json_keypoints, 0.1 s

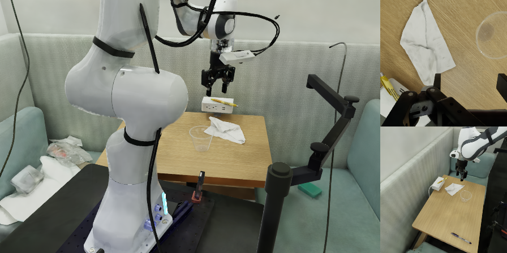R 563 -60 201, -6 4 -100, -79 61 7, 72. Camera -501 -299 679, 82 27 -50, 31 -95 0
{"arm": {"points": [569.6, -65.2, 320.7, 599.4, -88.6, 197.9, 526.6, -32.3, 204.1]}}

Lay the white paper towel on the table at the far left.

{"arm": {"points": [597.0, -87.7, 281.9, 632.9, -107.5, 160.0, 553.5, -60.3, 164.0]}}
